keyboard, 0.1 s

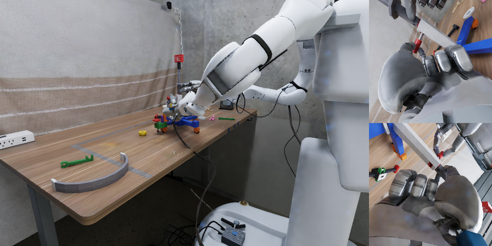R -27 119 1068, -86 29 -42, 43 -2 -90, 14, tips -46 -150 231, -44 -171 231, -20 -142 134, 1 -143 131, 21 -149 123. L -74 156 1040, 11 -39 91, -29 86 41, 11, tips -61 155 216, -61 175 217, -32 149 122, -11 151 120, 9 157 112. Camera 329, 0 27 96, 100 0 0

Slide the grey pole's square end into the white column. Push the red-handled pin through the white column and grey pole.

R> x14 L> d3 w1 x11
